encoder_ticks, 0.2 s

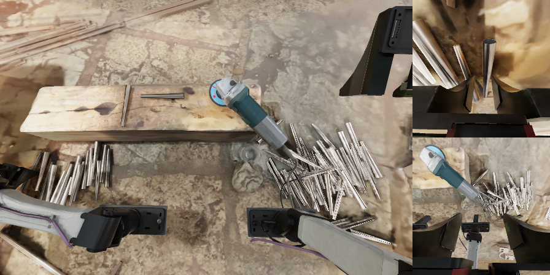R joints -12 85 110 -87 -4 -10, 273 -279 457, 47 -2 -88, -2 -100 1, 87. L joints 75 167 139 -65 -10 -94, 136 724 20, -18 -1 -98, 18 98 -4, 36. Camera 113 4 703, 27 1 -96, 2 -100 0
1913,3020,3303,1054,1999,1937,87,2905,3946,3628,1308,1936,977,36

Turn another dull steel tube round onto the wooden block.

1913,3020,3303,1054,1999,1937,87,2905,3945,3608,1350,1936,977,37
